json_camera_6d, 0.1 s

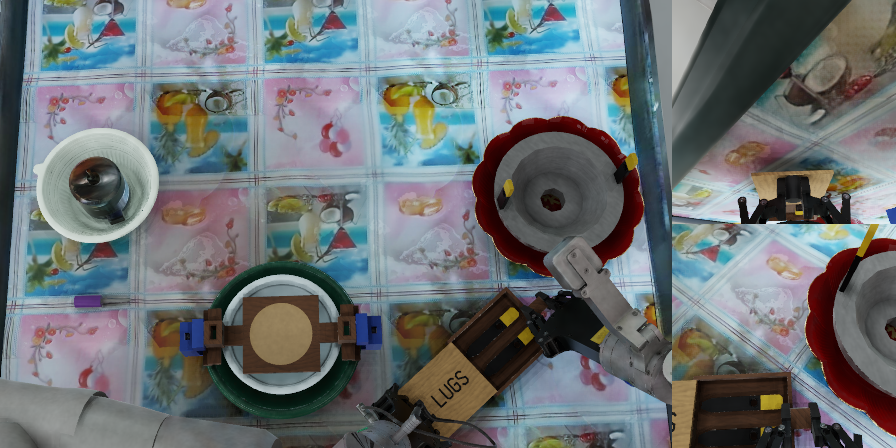R 240 99 1074, -43 -23 87, 74 -64 20, 17. L 96 219 1037, 35 -4 93, -67 -71 22, 14. Camera 1089, 0 -30 -95
{"right": {"position": [0.240, 0.099, 1.074], "rotation": [-0.511, -0.736, -0.444, 0.743, -0.638, 0.202], "gripper": 0.017}, "left": {"position": [0.096, 0.219, 1.037], "rotation": [-0.654, 0.705, 0.276, -0.669, -0.709, 0.224], "gripper": 0.014}}

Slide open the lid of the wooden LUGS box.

{"right": {"position": [0.240, 0.099, 1.074], "rotation": [-0.511, -0.736, -0.444, 0.743, -0.638, 0.202], "gripper": 0.000}, "left": {"position": [0.094, 0.221, 1.038], "rotation": [-0.658, 0.702, 0.271, -0.667, -0.711, 0.224], "gripper": 0.000}}
